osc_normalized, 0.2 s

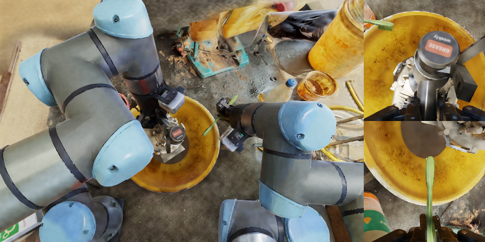R 313 -115 222, 46 22 -86, 53 71 47, 10. L 273 75 260, -12 -9 -99, -82 56 5, 21. Camera 68 14 747, 39 0 -92, 1 -100 0

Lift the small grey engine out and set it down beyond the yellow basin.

[0.000, 0.000, 0.000, 0.000, 0.000, 0.000, 1.00, 0.116, 0.069, 0.065, 0.000, 0.000, 0.000, 1.00]
